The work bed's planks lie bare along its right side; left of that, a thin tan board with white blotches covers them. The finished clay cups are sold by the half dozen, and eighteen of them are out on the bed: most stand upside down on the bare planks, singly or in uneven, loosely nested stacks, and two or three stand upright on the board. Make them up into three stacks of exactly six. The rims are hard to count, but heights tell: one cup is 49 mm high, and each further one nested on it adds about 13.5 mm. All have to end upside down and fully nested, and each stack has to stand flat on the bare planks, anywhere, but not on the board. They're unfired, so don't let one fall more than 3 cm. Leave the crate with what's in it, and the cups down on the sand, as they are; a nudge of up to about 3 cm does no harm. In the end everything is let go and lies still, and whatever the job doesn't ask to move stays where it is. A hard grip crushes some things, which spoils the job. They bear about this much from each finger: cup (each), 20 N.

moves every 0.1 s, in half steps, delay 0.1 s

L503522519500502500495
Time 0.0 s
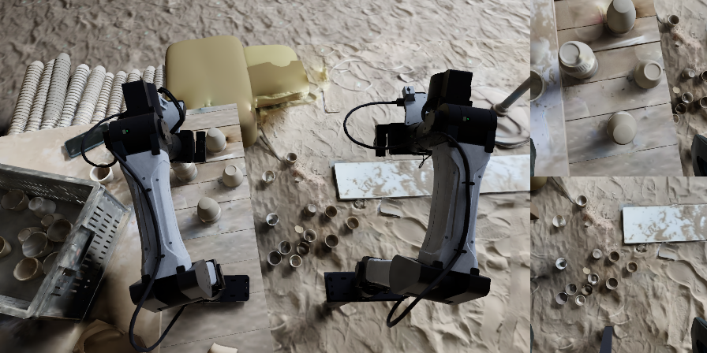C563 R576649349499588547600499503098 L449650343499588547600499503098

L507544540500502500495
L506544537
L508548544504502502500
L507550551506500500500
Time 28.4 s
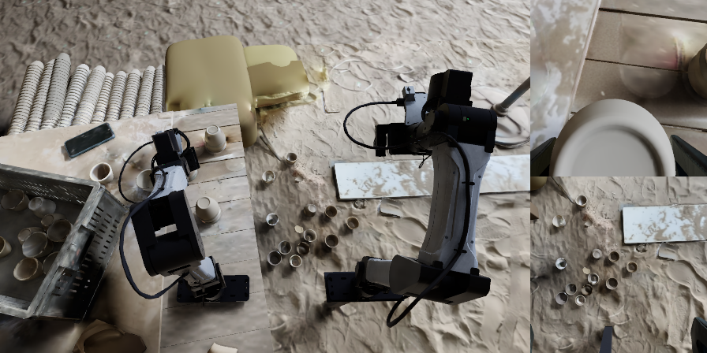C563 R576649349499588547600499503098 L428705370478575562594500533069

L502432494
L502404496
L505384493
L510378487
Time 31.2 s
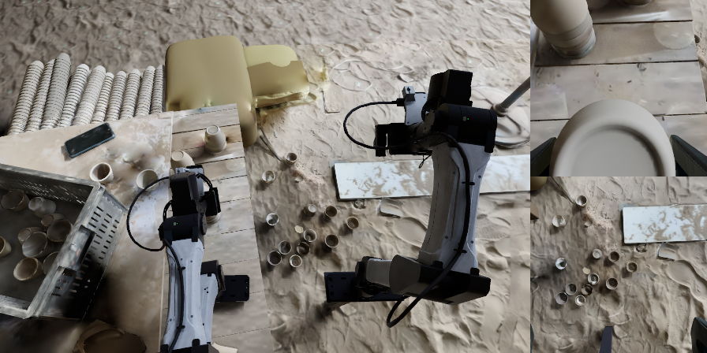C563 R576649349499588547600499503098 L452693333489576564599500517069

L505504493
L505504493
L505504493
L504504495
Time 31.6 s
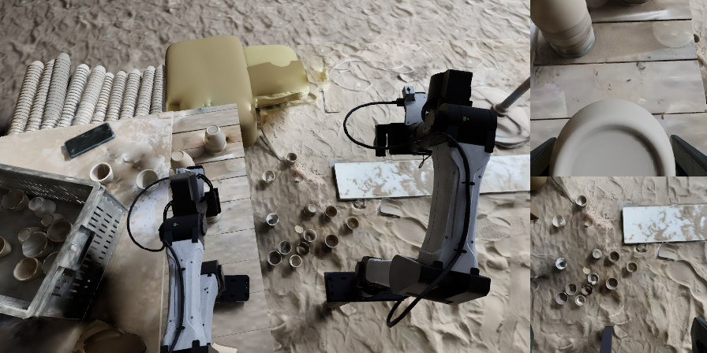C563 R576649349499588547600499503098 L453693332489576564599500516069

L502502496
hold
hold
hold
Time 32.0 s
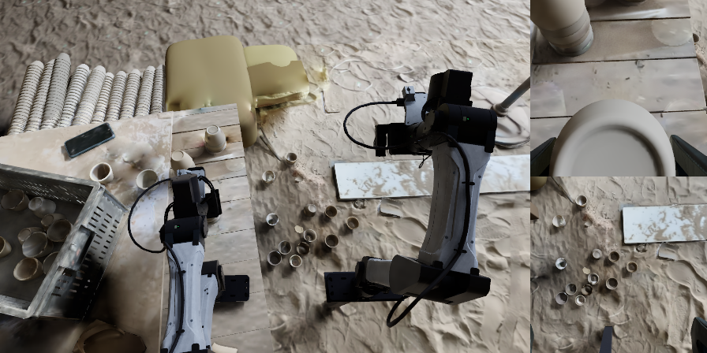C563 R576649349499588547600499503098 L453693332489576564599500516069

L500522500
L500544500
L501558503
L501554509
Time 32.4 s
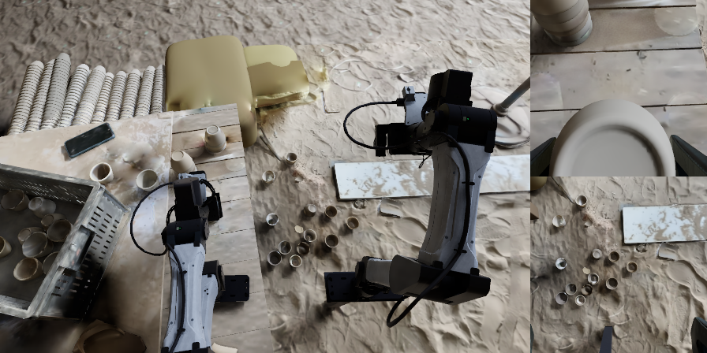C563 R576649349499588547600499503098 L453701330490579561599500517069

L497536518511502500500
L497530518511502500500
L498522516509502499500
L499514513508502501500
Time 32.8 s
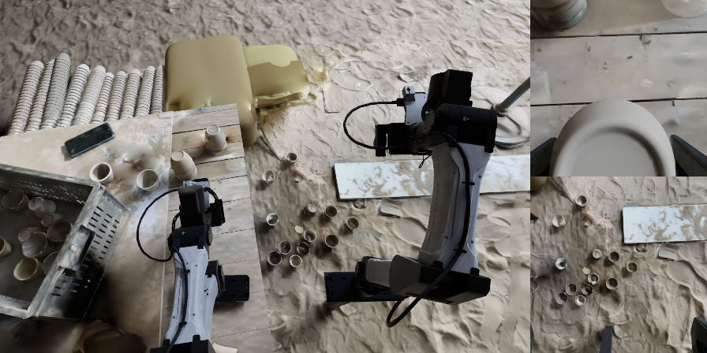C563 R576649349499588547600499503098 L453708330490577563599500516069

L497504512506502500500
L499500508
L500500504503502499525
L500502504501502498525
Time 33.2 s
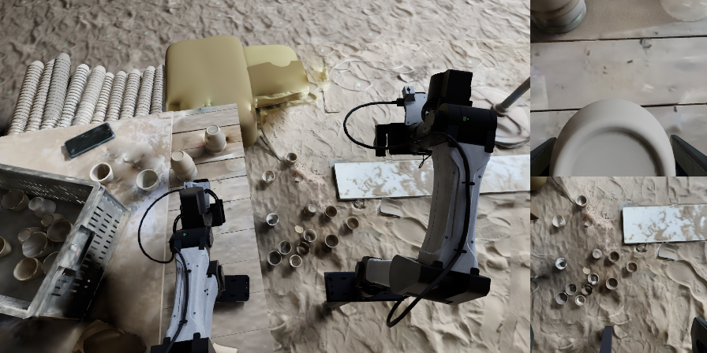C563 R576649349499588547600499503098 L453708331489576565599500516080

L500502504501502498514
L500500504
hold
hold
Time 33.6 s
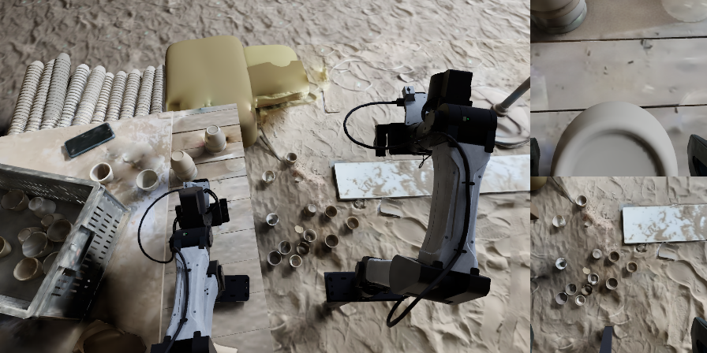C563 R576649349499588547600499503098 L453708332490576565599499517093

L499478502
L497458501500500500500
L489428506502494501500
L479402515504492502500
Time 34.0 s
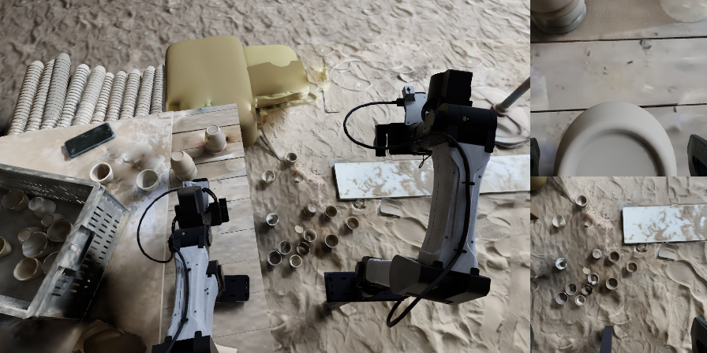C563 R576649349499588547600499503098 L453705332490575565599499516093

L456396523502482501500
L438406524497474501500
L429434525496472500500
L425452523497472501500
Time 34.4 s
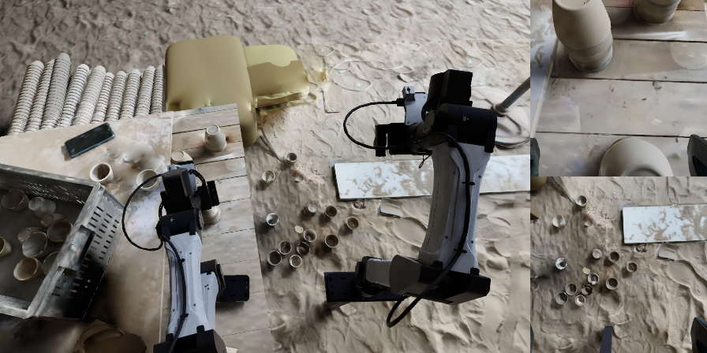C563 R576649349499588547600499503098 L444690338482574565596499527093

L430464519500474500500
L425474519504474502500
L418476525507474505500
L420482527508476506500
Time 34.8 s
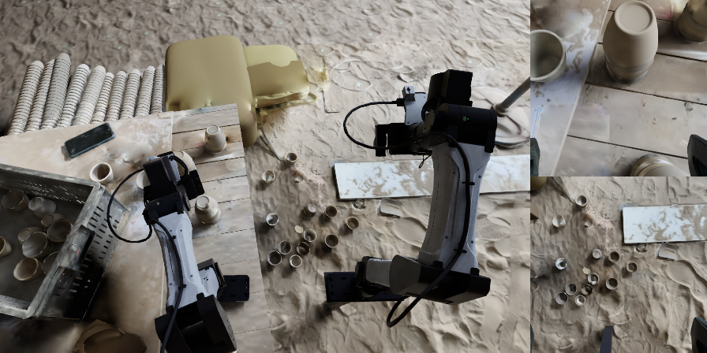C563 R576649349499588547600499503098 L432690340474577559591499542093

L420492527508478506500
L416498526512478507500
L418502527511478509500
L428510527511482509500
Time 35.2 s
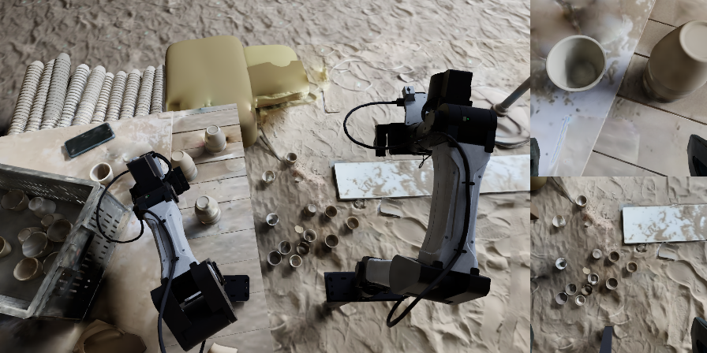C563 R576649349499588547600499503098 L419693342466576555585499553093

L442516526508486508500
L451520519507488505500
L459518516505490504500
L470510509505492504500
